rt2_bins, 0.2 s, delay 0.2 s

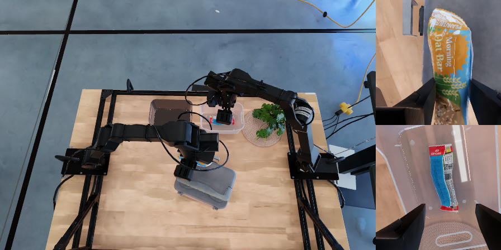R 218 -109 132, 3 1 -100, 98 -21 2, 45. L -27 28 202, -6 -16 -98, -95 31 1, 29. Camera -253 37 1066, 39 2 -92, 2 -100 -1

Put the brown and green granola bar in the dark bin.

0 128 128 128 128 128 128 115 139 131 131 127 129 133 184
